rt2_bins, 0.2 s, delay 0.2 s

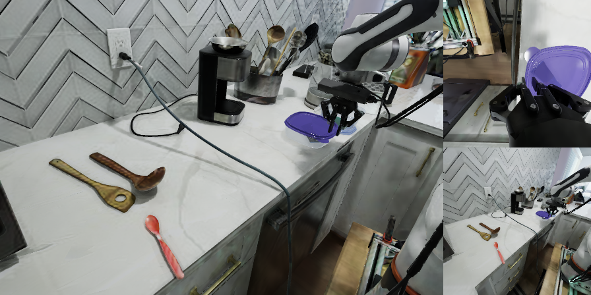R 298 -376 62, -1 0 -100, 99 -11 -1, 24. Camera 157 518 471, 46 -71 -53, -81 -58 7

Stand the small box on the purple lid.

0 122 104 143 128 123 128 170
